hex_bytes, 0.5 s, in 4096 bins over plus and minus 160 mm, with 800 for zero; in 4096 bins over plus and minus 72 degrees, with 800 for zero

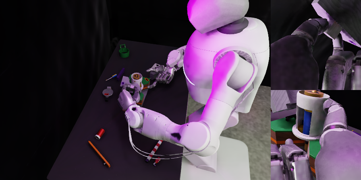R 83 867 916, -79 -29 -54, -10 -81 58, 81, tips -61 -47 202, -59 -144 201, -28 -77 98, -6 -78 91, 12 -85 82. L -18 828 810, 29 26 92, -95 -1 30, 17, tips -45 84 194, -44 109 194, -26 79 99, -6 81 93, 13 87 83. Camera 994, 0 72 69, 100 0 0

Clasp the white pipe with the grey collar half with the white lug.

8008008008008008001CE8008008008008008008008008008008008008008008008187EB80D7F57DF7F4FFF800800800800800800800800800800800800800800800
